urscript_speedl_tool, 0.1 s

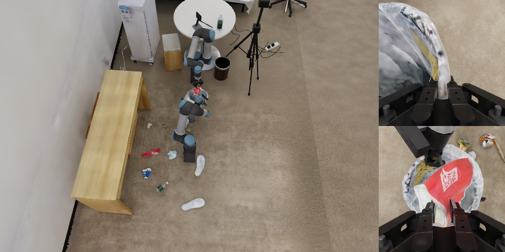R 96 2579 1826, 3 99 -14, -98 0 -18, 21. L 175 2775 1728, 27 88 40, 70 11 -70, 7. Camera 3136, 0 89 45, 100 0 0

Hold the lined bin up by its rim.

speedl(in_tool([-0.001, 0.000, 0.010, 0.00, 0.00, 0.00]), a=5) # right
rq_move(254) # right
speedl(in_tool([0.000, 0.000, 0.000, 0.00, 0.00, 0.00]), a=5) # left
rq_move(254) # left
